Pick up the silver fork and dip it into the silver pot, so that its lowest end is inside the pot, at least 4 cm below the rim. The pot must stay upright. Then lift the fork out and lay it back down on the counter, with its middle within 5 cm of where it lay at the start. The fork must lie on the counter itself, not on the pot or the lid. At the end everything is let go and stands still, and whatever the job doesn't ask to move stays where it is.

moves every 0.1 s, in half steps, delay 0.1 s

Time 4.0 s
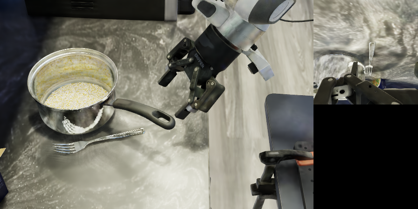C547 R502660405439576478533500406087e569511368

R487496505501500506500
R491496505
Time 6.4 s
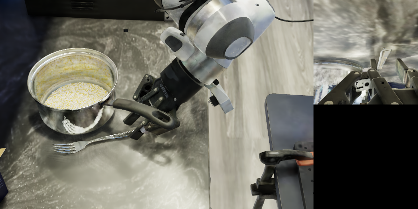C547 R484676402432569476534501406036e545526366

R493514495
R496512498
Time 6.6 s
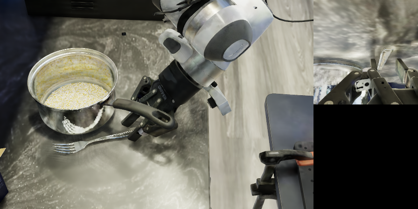C547 R483677402432569476535501406036e544528364

R500506500
hold
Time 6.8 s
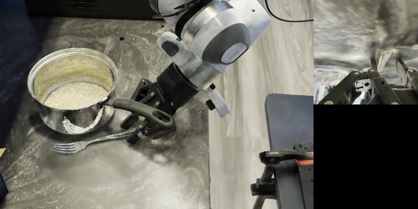C547 R482678401432569475535501406036e543529363

hold
hold
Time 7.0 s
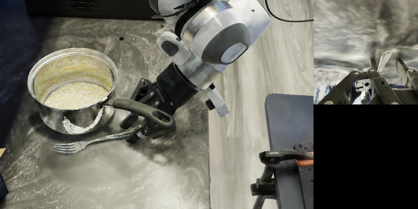C547 R482678401432569475535501406036e542529363

hold
hold
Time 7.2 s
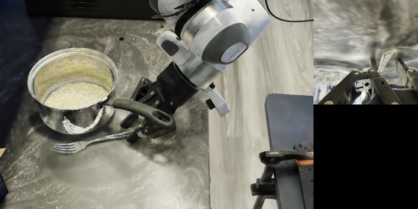C547 R482678402432569476535501406036e542529363

hold
hold
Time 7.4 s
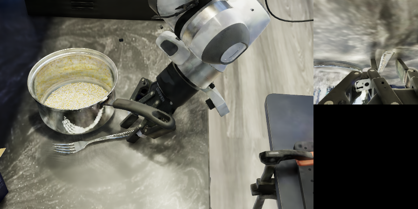C547 R483678402432570476535501406036e542529362

hold
hold
